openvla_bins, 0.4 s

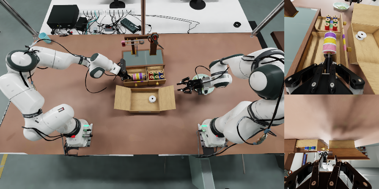R 293 -60 998, -92 14 36, 0 93 -37, 48. L -116 -153 1097, 60 28 75, 10 90 -42, 17. Camera 1027, -1 -37 -93

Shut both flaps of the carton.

128 128 128 128 128 128 139 128 129 130 126 122 130 1
